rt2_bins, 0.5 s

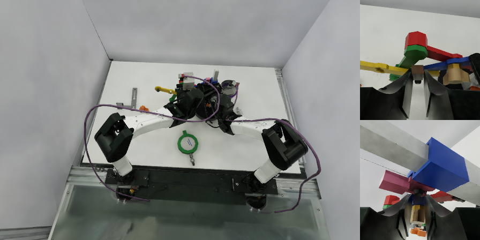R 414 -31 213, 95 30 -3, 13 -52 -85, 20. L 385 58 208, 96 15 -25, 16 -99 1, 15. Camera -159 42 930, 47 3 -88, 6 -100 0

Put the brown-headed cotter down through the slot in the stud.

0 128 128 128 128 128 128 255 128 128 117 128 128 128 255
